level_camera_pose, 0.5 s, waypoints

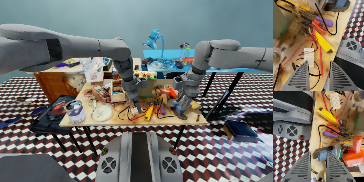R 267 448 491, -3 98 17, -16 -17 97, 52. L 10 512 518, 20 97 9, 41 0 -91, 69. Base. Camera 596, 0 58 81, 100 -1 0
R567612373497598517484483597052 L502628380520597509541500409069 B500500500

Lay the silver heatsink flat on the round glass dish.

R567612373497598517484483597053 B525505500
